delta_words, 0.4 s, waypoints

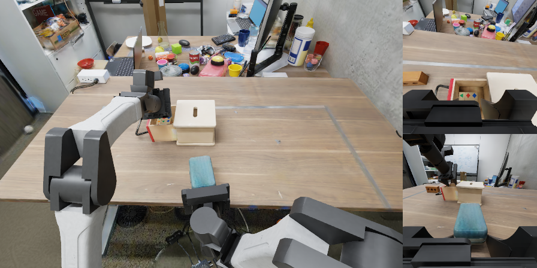R 2 578 306, -12 16 98, 99 -3 13, 70. L -153 524 591, 10 63 77, 99 -13 -2, 55. Camera 621, -1 73 69, 100 1 0

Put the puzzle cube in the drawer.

R left 2 up 114 away 22 tipaway 2 tipleft 3 close 41 L left 5 up 61 away 2 tipaway 2 open 2
